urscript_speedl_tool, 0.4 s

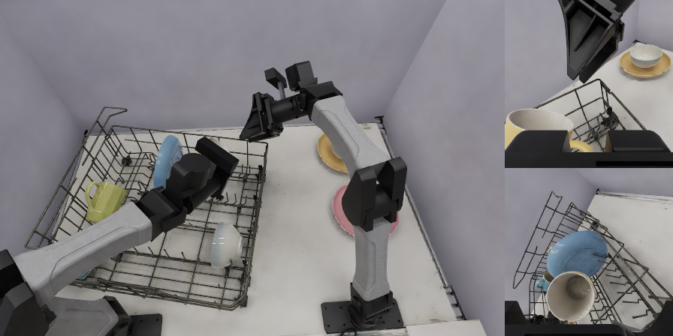R -13 601 515, -89 46 6, 43 76 49, 50. L -73 639 422, 45 40 80, 81 18 -55, 6. Camera 844, 0 82 57, 100 0 0

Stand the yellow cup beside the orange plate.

speedl(in_tool([0.003, -0.022, 0.024, 0.12, -0.05, -0.05]), a=5) # right
rq_move(84) # right
speedl(in_tool([0.001, 0.000, 0.001, -0.01, 0.01, 0.01]), a=5) # left
rq_move(255) # left
